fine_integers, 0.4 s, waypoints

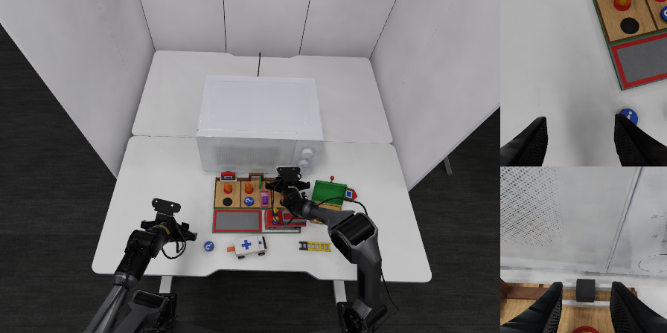R 476 -100 75, 79 4 -61, 5 -100 0, 36. L 226 259 192, 52 -11 -85, -21 -98 0, 50. Camera -93 47 1073, 52 -1 -85, 2 -100 2
47601,-9963,7461,-27997,-665,-13806,3637,22587,25875,19212,29481,-3174,8471,5007

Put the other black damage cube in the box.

49678,-9669,3975,-27955,-434,-13777,3642,22587,25875,19212,29481,-3174,8471,4970
